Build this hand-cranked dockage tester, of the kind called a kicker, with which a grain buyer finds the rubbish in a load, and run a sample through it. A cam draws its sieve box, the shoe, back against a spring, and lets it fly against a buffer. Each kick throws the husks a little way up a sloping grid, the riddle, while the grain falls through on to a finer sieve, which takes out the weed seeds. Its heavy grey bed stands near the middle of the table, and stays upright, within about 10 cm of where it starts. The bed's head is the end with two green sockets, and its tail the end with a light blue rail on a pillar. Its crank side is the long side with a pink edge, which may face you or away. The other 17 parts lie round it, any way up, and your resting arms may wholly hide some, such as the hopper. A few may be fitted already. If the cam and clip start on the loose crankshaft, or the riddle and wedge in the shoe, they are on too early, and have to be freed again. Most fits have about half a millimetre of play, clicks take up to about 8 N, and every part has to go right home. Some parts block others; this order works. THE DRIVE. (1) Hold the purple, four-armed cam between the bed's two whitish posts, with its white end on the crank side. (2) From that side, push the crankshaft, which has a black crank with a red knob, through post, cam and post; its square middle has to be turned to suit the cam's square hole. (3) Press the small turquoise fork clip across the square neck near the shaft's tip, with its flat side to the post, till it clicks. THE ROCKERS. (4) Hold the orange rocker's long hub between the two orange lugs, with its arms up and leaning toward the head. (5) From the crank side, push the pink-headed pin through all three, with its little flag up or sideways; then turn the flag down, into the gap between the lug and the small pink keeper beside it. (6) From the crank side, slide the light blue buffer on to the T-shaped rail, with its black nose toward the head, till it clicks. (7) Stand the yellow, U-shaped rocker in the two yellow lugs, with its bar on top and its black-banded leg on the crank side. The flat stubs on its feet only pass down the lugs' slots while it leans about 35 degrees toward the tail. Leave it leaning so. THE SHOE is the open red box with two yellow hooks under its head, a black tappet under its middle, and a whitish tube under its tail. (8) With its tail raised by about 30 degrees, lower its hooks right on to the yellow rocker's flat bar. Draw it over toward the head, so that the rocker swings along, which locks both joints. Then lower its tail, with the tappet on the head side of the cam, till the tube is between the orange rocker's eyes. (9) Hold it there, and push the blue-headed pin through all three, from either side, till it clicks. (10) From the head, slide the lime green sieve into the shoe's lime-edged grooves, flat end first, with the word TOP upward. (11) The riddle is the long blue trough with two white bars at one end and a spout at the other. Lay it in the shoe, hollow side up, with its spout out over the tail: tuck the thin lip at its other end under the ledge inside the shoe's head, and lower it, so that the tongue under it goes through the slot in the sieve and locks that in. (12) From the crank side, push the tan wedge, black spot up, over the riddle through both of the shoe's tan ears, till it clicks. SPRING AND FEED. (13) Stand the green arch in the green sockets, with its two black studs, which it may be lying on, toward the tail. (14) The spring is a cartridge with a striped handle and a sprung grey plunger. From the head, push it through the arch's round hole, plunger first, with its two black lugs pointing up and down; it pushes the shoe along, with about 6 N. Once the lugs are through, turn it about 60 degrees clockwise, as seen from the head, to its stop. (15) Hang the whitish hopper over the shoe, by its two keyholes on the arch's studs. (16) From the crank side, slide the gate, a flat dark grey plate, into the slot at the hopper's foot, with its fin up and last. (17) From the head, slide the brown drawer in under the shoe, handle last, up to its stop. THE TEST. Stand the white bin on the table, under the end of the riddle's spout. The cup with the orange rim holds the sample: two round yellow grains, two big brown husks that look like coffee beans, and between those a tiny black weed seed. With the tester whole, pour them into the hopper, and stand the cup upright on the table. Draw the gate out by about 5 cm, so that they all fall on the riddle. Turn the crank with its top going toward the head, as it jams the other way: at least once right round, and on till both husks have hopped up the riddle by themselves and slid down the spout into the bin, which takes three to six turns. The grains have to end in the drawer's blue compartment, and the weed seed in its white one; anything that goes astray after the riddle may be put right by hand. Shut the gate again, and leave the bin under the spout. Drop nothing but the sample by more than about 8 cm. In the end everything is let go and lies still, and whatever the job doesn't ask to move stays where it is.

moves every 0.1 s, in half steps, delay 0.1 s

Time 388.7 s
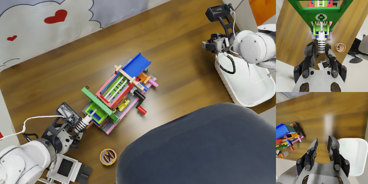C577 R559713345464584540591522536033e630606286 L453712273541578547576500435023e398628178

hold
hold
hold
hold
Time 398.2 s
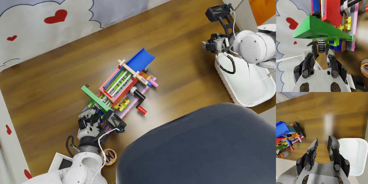C577 R559713345464584540591522536033e630606286 L462711286495553585551574457023e401639210

L504502500524502530490e521562513
L504502500524502530490e518574492
L504504500525500528490
L504502500515500515490
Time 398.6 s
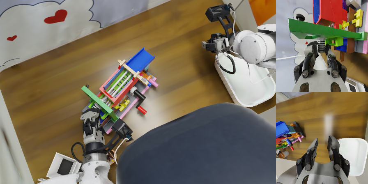C577 R559713345464584540591522536033e630606286 L462710286487536592534589470023e404648214

L502504501e503516493
Le499508491
hold
hold
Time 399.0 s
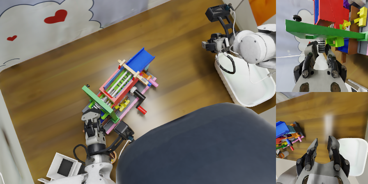C577 R559713345464584540591522536033e630606286 L463710286484529594529593476023e406653213

hold
hold
hold
hold
